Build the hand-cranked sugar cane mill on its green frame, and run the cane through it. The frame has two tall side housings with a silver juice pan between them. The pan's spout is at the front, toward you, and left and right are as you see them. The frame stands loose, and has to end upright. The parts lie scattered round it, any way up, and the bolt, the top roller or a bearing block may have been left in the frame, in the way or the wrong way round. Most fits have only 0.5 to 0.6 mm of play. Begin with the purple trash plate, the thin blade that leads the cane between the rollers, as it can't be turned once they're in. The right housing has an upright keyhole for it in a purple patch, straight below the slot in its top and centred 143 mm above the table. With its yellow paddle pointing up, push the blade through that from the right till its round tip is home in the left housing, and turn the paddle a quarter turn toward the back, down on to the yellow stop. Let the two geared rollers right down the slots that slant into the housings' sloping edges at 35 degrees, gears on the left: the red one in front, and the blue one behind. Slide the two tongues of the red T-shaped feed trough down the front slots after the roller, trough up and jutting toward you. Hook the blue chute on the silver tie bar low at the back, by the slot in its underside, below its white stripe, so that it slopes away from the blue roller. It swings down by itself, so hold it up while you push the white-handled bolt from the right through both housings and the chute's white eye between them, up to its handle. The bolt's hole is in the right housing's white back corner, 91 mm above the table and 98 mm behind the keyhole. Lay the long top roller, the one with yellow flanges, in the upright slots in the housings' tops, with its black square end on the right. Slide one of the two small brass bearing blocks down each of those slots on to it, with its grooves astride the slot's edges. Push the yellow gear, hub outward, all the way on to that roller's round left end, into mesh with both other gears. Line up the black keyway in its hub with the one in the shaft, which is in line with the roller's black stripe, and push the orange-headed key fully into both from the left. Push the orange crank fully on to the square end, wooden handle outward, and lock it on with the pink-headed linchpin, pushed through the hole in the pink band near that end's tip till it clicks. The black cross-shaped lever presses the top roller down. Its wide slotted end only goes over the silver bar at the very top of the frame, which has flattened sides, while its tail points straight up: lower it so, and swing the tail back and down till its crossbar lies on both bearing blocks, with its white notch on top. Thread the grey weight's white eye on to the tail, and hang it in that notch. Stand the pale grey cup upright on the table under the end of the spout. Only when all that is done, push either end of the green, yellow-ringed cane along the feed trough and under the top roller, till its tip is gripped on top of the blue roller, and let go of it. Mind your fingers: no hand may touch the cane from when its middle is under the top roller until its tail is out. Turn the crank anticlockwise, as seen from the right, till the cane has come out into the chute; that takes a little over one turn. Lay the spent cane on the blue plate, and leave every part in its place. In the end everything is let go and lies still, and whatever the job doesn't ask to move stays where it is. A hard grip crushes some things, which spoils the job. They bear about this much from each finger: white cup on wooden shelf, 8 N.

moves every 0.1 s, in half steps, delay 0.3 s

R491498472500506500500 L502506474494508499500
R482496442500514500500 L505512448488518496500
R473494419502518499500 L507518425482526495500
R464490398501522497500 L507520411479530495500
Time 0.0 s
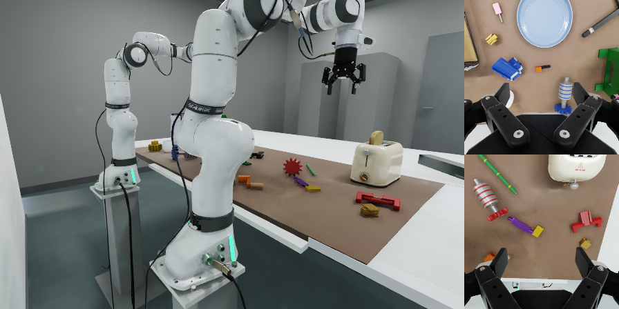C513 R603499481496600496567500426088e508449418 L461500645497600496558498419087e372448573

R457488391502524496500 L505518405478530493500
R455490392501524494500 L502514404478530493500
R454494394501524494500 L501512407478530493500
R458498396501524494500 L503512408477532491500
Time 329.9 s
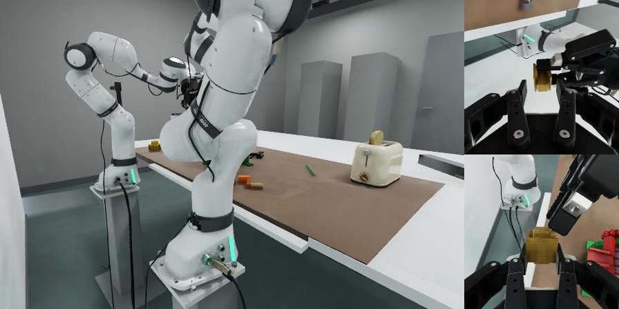C513 R456513513444572540562506578037e509455370 L453506520517554418552424461044e330454538

L501508480498492501500
L503508483499492498500
L504508481499492498500
L504510481499492498500
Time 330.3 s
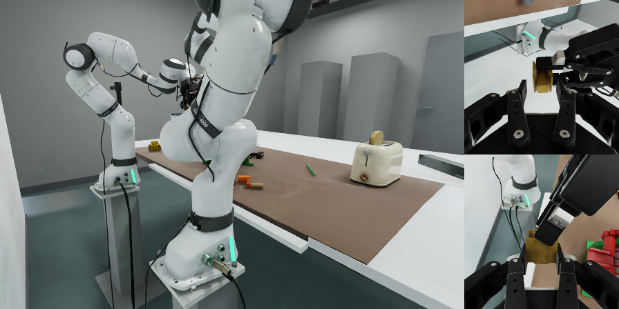C513 R456513513444572540562506578037e509455370 L453508516515554417553425461044e329454538

L502510482499492498500
L501506487499492498500
L500504493499492498500
L501500497499492498500
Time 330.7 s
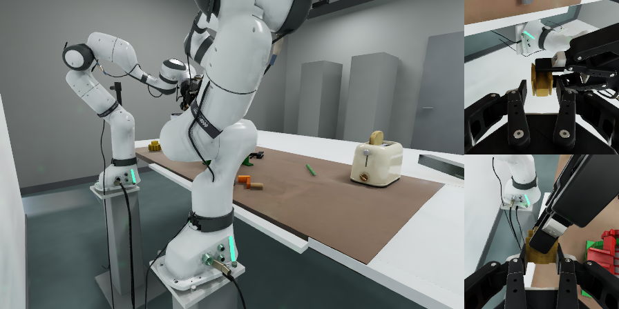C513 R456513513444572540562506578037e509455370 L453508514515554417553425461044e329454537

L501500497499492498500
L501500497499492498500
L501500497499492498500
L498500497500494500500
L493498497
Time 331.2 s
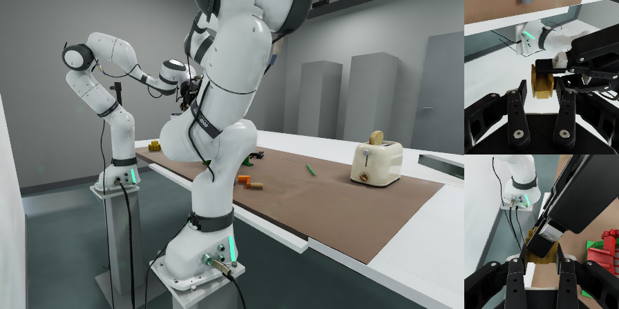C513 R456513513444572540562506578037e509455370 L454509513516554417553425461044e329454537

L494496499
L496496501
hold
hold
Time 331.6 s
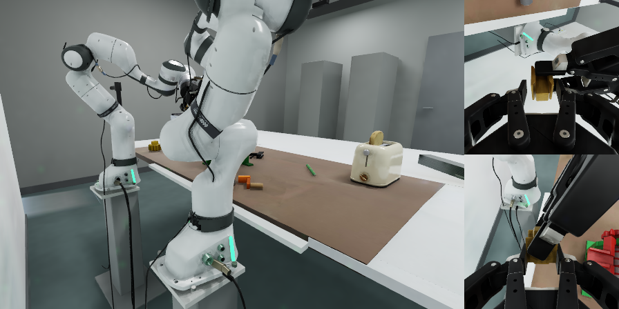C513 R456513513444572540562506578037e509455370 L454510512517553417554425463044e328455537

hold
hold
hold
L503500501498500501460
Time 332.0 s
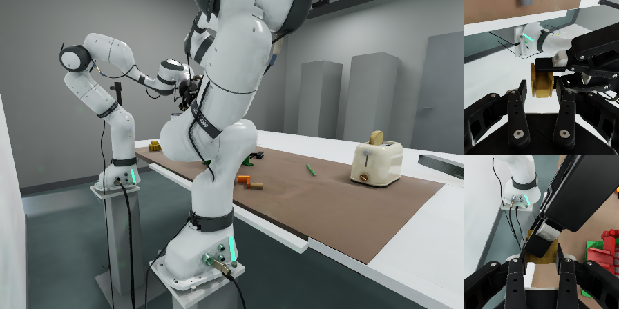C513 R456513514444572540563506578037e509455370 L453509512518554418554425463044e327456536

L503500501498500501460
L503500501498500501460
L501502502500500500472
L501502502500500500472
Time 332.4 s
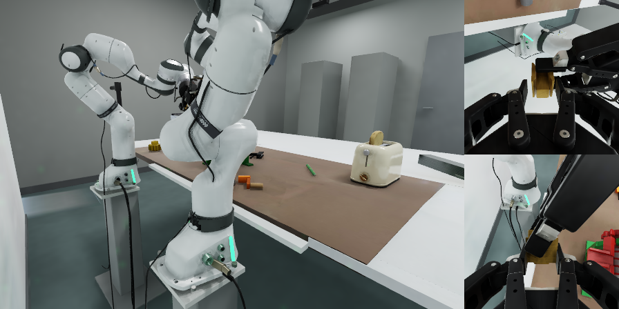C513 R456513514444572540563506578037e509455370 L453509512519554418554425463035e327456536

L501502502500500500472
hold
hold
hold
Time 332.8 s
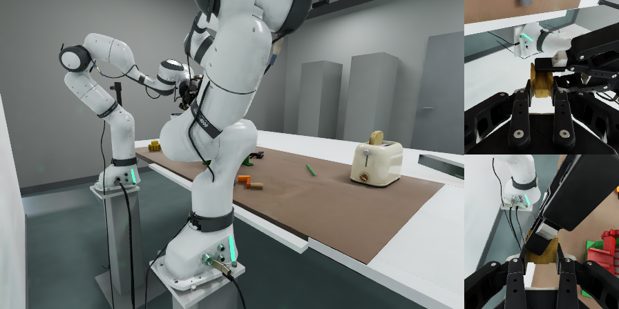C513 R456513514444573540563506578037e509455370 L453509512519553418554424463028e327456536

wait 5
R500500500500500500514
R500500500500500500514
R500500500500500500514
R500500500500500500511
R501506497 L501496497
R499510496 L501492497
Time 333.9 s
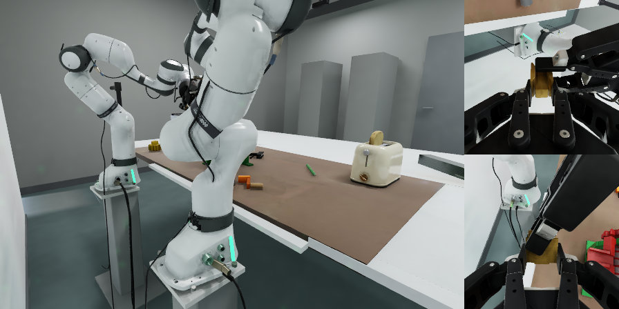C513 R456513514444573540563506578040e509454371 L453509512519553418554425463028e327456536

R499510496 L502490496
R501510497 L502490496
R501508497 L501492497
R501508497 L501494497
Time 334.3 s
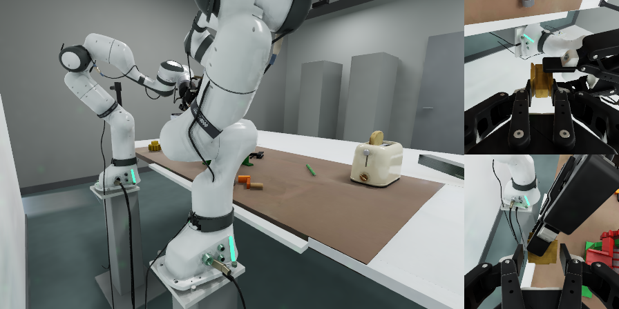C513 R456512514444572540563506578051e509454371 L453510513519554418555425464028e327456536

R501506497 L499496498
R514484488
R530464480
R543446471
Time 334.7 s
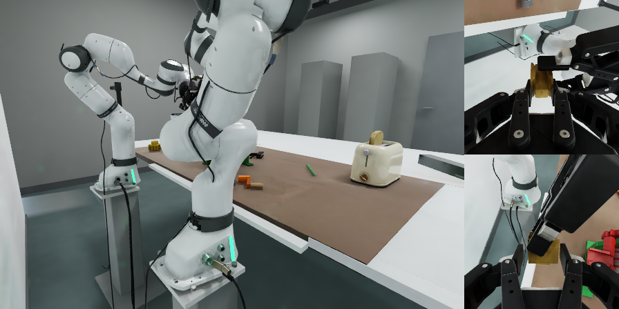C513 R456513514444573539562506578051e509454371 L454509513519554418555425464028e327456536

R554428463
R545440467
R532458473
R521480481
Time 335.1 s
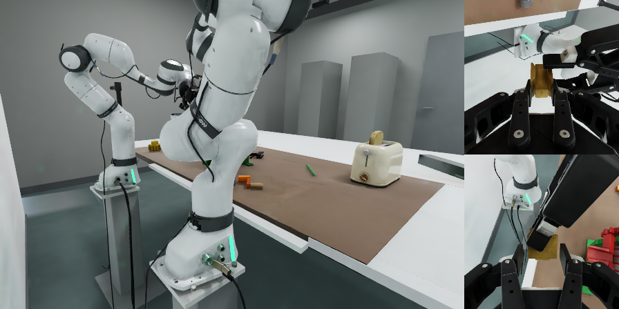C513 R457512513443573539562507578051e509455370 L454509513519554418554424464028e327456536

R515492487
R515496490
R513496491
R512494492
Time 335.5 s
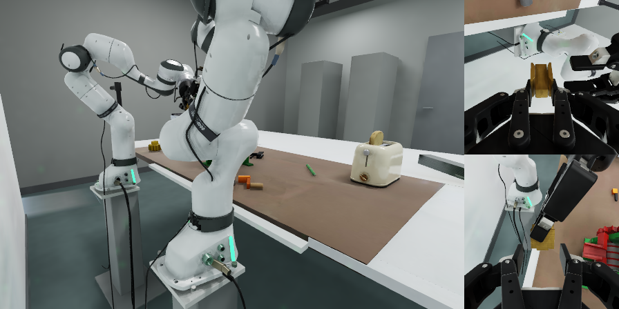C513 R461505510442571539562507578051e509457365 L453509512519553418554424463028e327456536

R510494493
R507494495
R505496497
hold
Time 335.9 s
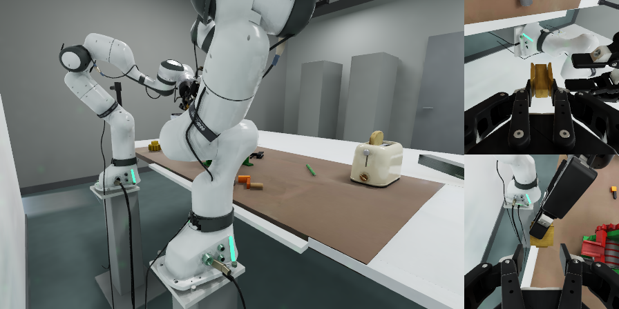C513 R462505509444573539563506578051e509458364 L453509512519553417554424463028e327456536

hold
R498504501
R498504501
R498504501
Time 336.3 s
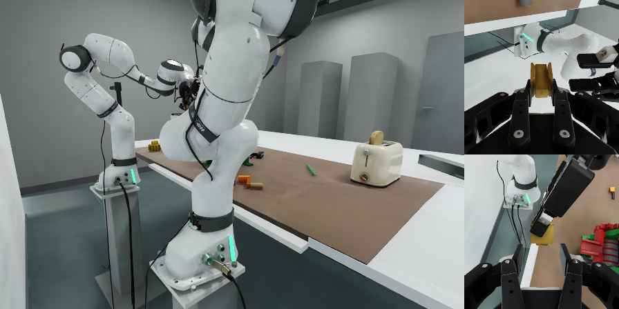C513 R463504508444573540563506578051e509458363 L453509512519553417554424463028e327455536

R498504501
R498504501
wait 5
R525506490494506495500 L504490527506508505490
R553512478488512489500 L506480552511514512490
R579516467481518486500 L513472576517518518490
R569508470485516489500 L519476570514514517490
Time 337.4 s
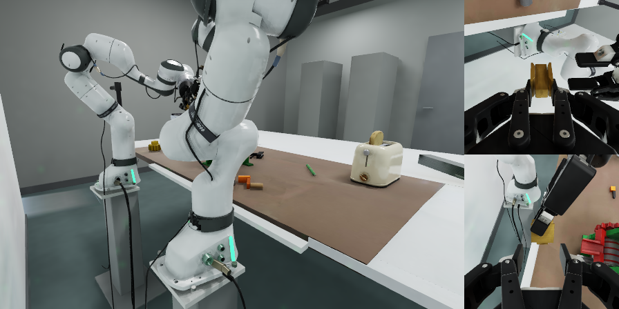C513 R463504508444573540563506578051e509458363 L453509513519553417554424463028e327455537

R571502466485518489500 L527480571516512520490
R573500465484518487500 L528484568519514524490
R581504459481520484500 L527482574523514526490
R563500469485516486500 L522482557519510521490
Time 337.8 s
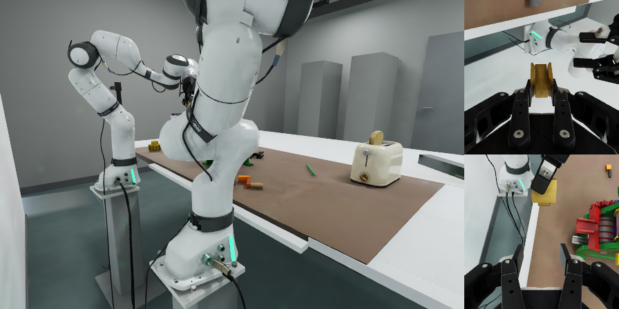C513 R473508505451579537568508573051e506459361 L454506521509559420554429454028e334452541

R565500467485518486500 L529484560520508522490
R568502465483518485500 L530488562523508523490
R579506460479520483500 L532488568527510525490
R563500469484516487500 L527488554522508519490
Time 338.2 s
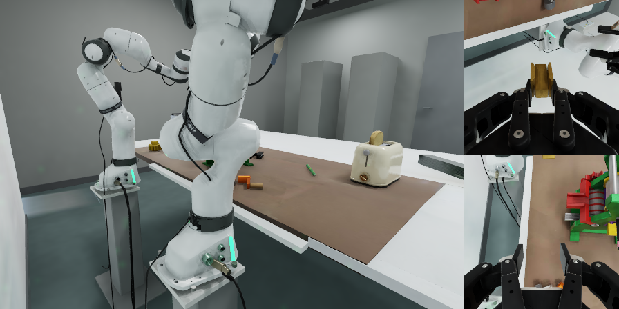C513 R483510500458584534574510567051e502460358 L456504530499566425555437445028e344448546

R566500469484518487500 L533490552524506520490
R571504469483518485500 L536494553526504521490
R583508465480520482500 L540494558532506522490
R565504475483516485500 L532492543525504519490
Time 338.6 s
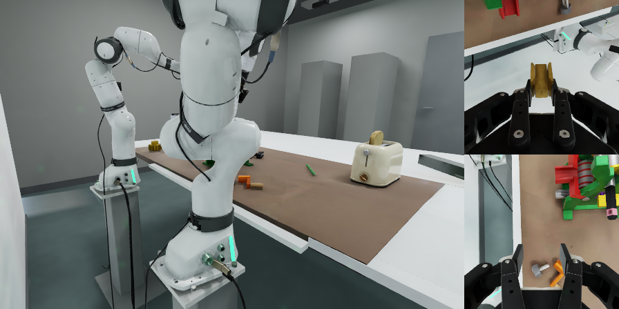C513 R495512495467590529580510559051e497460357 L461503540489573432556449435028e355446553

R567504474483516485500 L539494543527502518490
R572506475480518485500 L542498547530500518490
R584510471476520483500 L545500552534500521490
R569508480480516485500 L538496537527500515490
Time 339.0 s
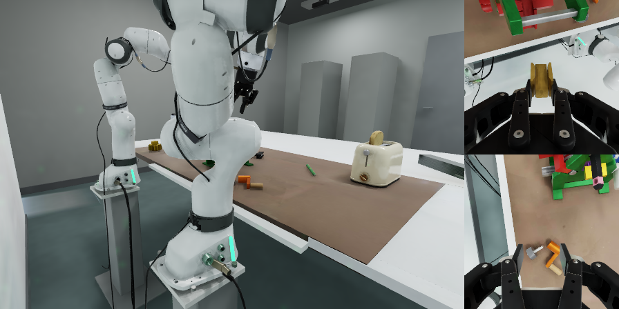C513 R505514489475594525586509551051e494459356 L465503548480579442557461428028e365446559

R571508480478516486500 L545498534527498515490
R575510478477518484500 L548504535530496516490
R586510473474520484500 L553506539533496516490
R569506480479516488500 L546502524528496512490
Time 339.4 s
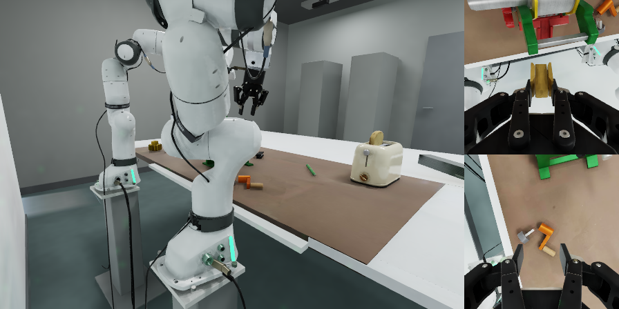C513 R516516484484597519590507543051e490458357 L471505556473584453559475423028e374448564

R569506480479516488500 L542508515524496510490
R569506480479516488500 L535512508520496508490
R569506480478516486500 L528514505519496506490
R561504483482514488500 L524512503517496508490
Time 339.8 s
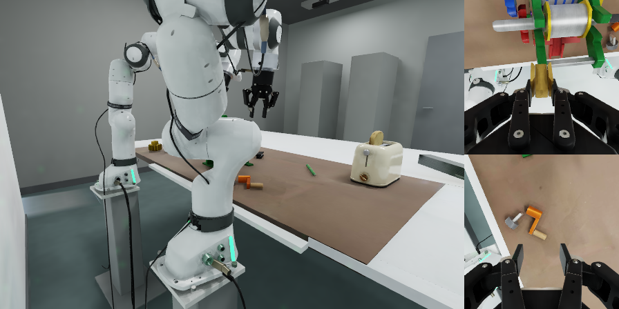C513 R526518480491599511594504534051e488456361 L477507562468587463560489421028e383450568

R551504487483512490500 L522506500516496506490
R533500495488508494500 L517508496514496503490
R519496499489504495500 L510510493511498502490
R511494502493502497500 L506510491510498500490
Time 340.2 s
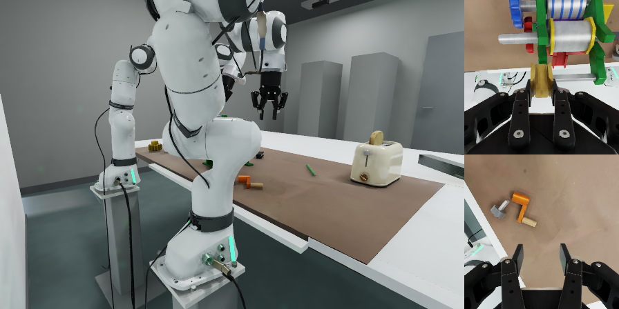C513 R535520476498600504596501527051e486454364 L481511565465588468561496421028e388453571

R508492504493502497500 L506510491509498499490
R506494505493502497500 L505512489509498499490
R505494504493502497500 L505516489511498498490
R506496505 L503518491509498496490
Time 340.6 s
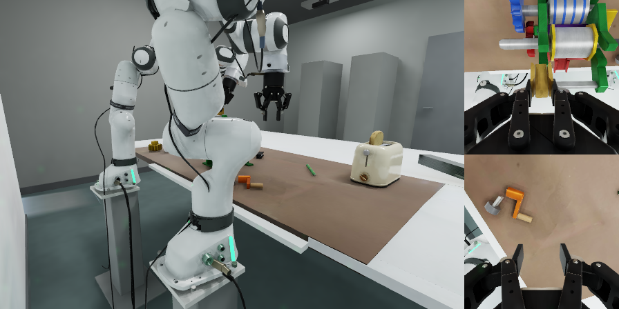C513 R538521475499600502597500525051e486453366 L482514565463588469561498421028e390454572

R505498504 L503514491509498496490
R504500502 L503508491509498496490
L502502492509498496490
L502498492509498496490
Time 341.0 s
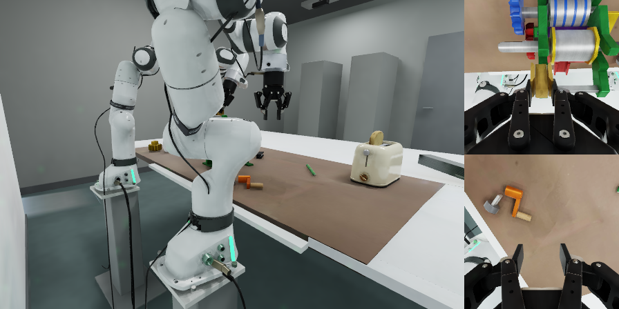C513 R539520475501600500597499524051e485453367 L482516565463588469561498421028e391454572

R496498498 L502498492509498496490
R496498498 L502496492509498496490
R496498498 L499496491508498497490
R496498498 L495496493506498498490
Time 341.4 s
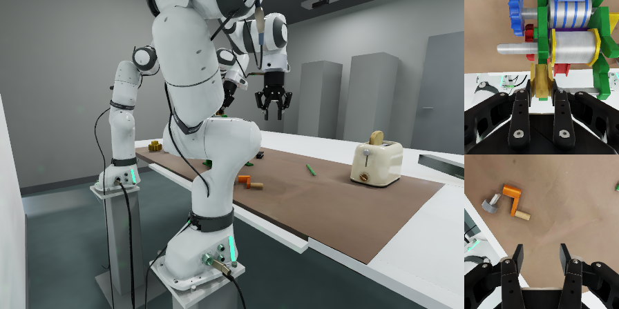C513 R539520475501600498597499524051e485452369 L482517565463588470561498421028e391454572

R496498498 L493496497
R496498498 L493496500
R496498498 L494496502
R496498498 L497498502
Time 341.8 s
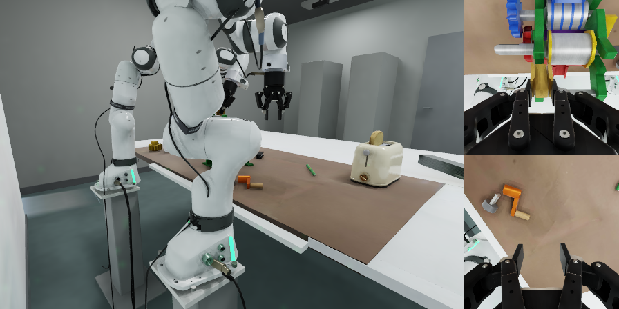C513 R539520475501600498597499524051e485452369 L483517564464589472562500421028e391454571

R496498498
R496500498 L501502504
R496502501 L501502504
R496504501
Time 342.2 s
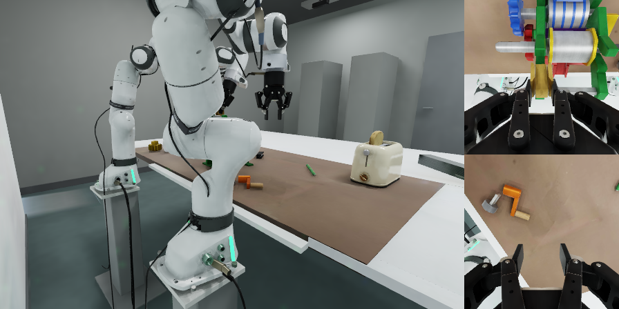C513 R539520475501600498597499524051e485452369 L482516564465590473562501421028e389453570

R496504501
R496504501
R496504501
R496504501
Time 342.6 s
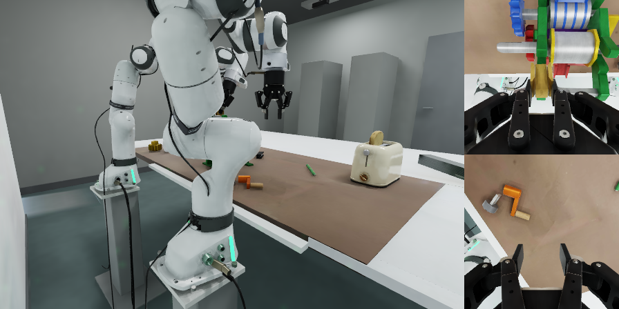C513 R539519475501600499597499524051e485452369 L482517564465590473562501422028e389453570

R498504501
hold
hold
hold
hold
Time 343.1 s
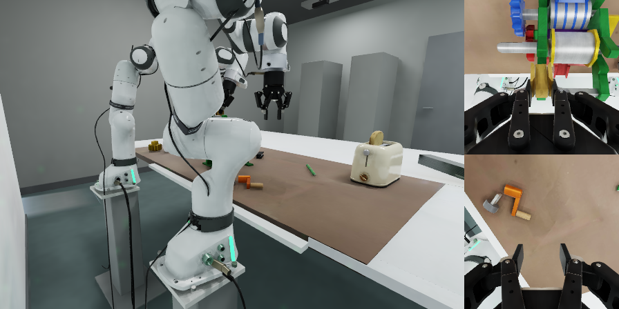C513 R539520475501600499597500524051e485452369 L482517564465590473562501422028e389453570

L502504499
L503508498
L502512496
L502516496497502502490
L501518497
L502518496
L503516498
L505512497
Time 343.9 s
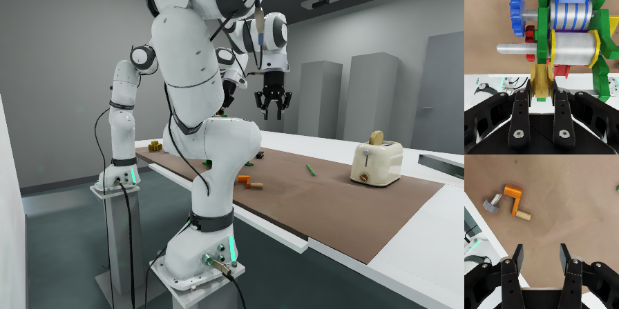C513 R539520475500600499597500524051e485452369 L482518564465589473562501422028e389453570

L505510497
L505508497
L505506497
L505506497
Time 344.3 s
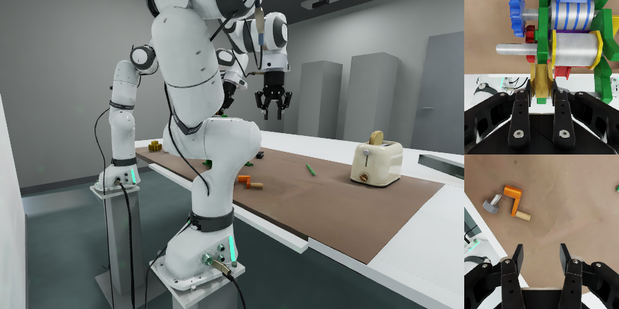C513 R539520475501600499597500524051e485452369 L482519564464589473562501422028e389453570

L505506497
L503504498
L503502498
hold
L502496496
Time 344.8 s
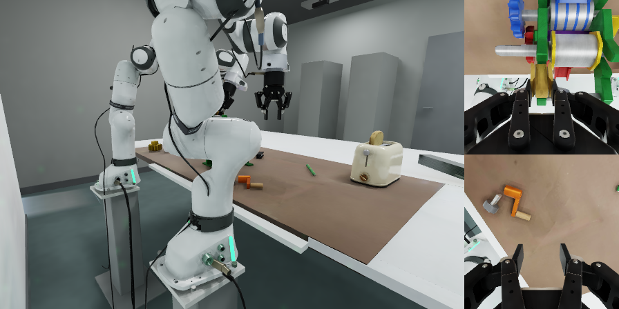C513 R539520475501600499597500524051e485452369 L482519564464589473562501422028e390453571

L502496496
L502496496
L501496497
L502496499
L502496499
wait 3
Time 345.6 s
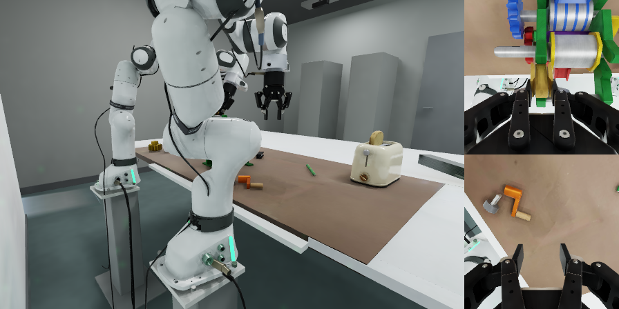C513 R539520475500600499597500524051e485452369 L482520564464589472562501421028e390453571

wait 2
L498506497
L498512497497498499490
L498514497
L499520498
L497524499
L497522502
L496524501
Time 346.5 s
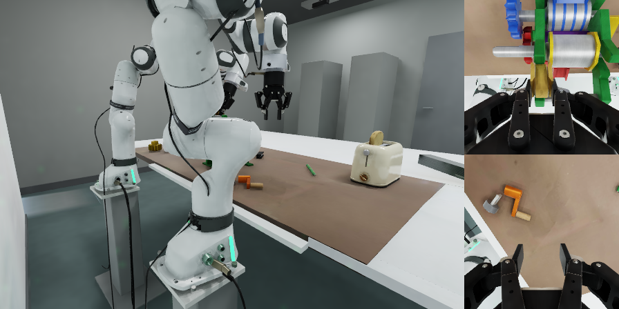C513 R539520475500600499597500524051e485452369 L482520564464589472562500421028e390454571

L497524502
L497524502
L497522502
L498522501
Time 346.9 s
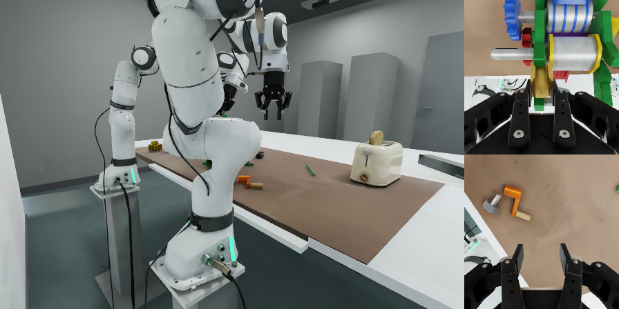C513 R539520475500600499597500524051e485452369 L482522563464589471562500421028e390454571

L498522501
L498520501
L500516500
L500510500
hold
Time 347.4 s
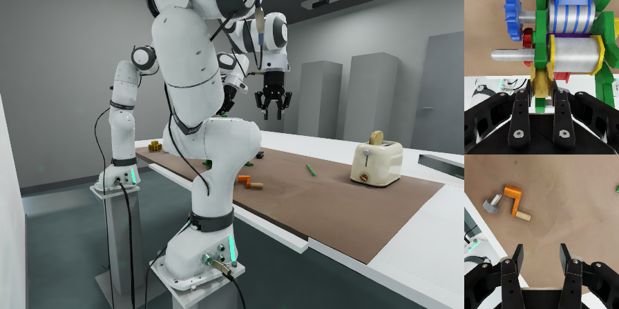C513 R539520475500600499597500524051e485452369 L482523564463588471562500422028e390454571

L502496499
L502494499
L502494499
L502498499500500500490
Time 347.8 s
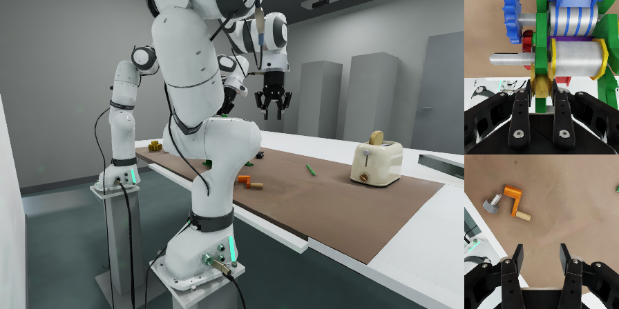C513 R539520475500600499597500524051e485452369 L482525564463588471562500422028e390454571

L500500500
L500500500500500500526
L500500500500500500526
L500500500500500500526
L497500499501500502518
L496500501499500503505
L496500501
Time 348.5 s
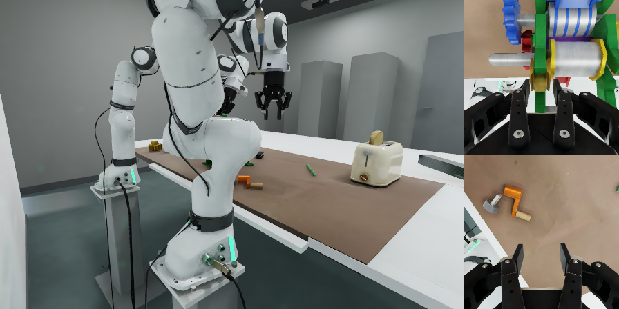C513 R539520475500600499597500524051e485452369 L482526564464588471562500422036e390454571

L494500502
L494500502
L494500502
L494500502
L497500502
hold
L508480509
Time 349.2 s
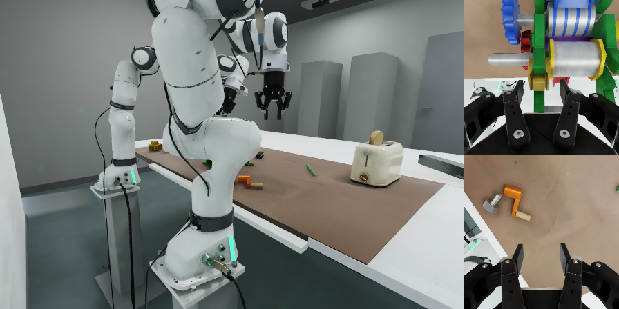C513 R539520475500600499597500524051e485452369 L482526563464588471562500422054e390454571

L517460515
L527444532502502499500
L534434549503504501500
L524466571506508501500
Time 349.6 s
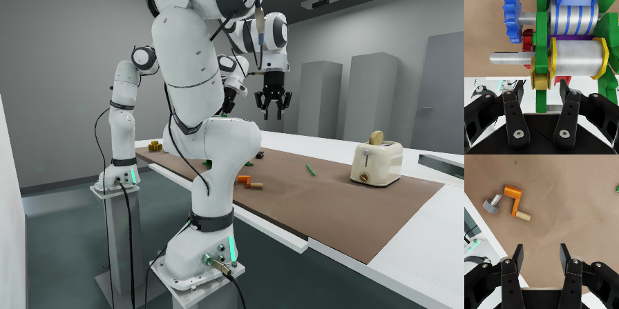C513 R539520475500600499597500524051e485452369 L482525564463588471562500422054e390454571

L515502589508512502500
L505532599508516502500
L494544601509518503500
L489546600509520503500
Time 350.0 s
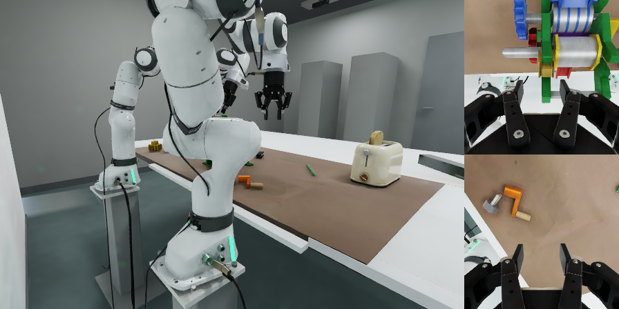C513 R539520475500600499597500524051e485452369 L483517568463588470562499421054e392455573

L486544599511520505500
L491532572509516503500
L489532573511518505500
L487534580511520505500
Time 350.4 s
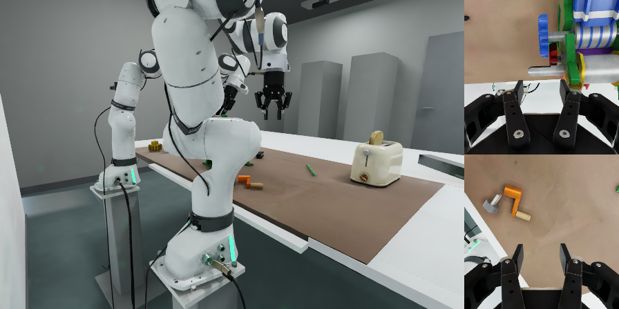C513 R539520475500600499597500524051e485452369 L482522581460588474556501417054e395457577

L483540592512522506500
L488532574511516505500
L487534577509518506500
L486536582509520506500
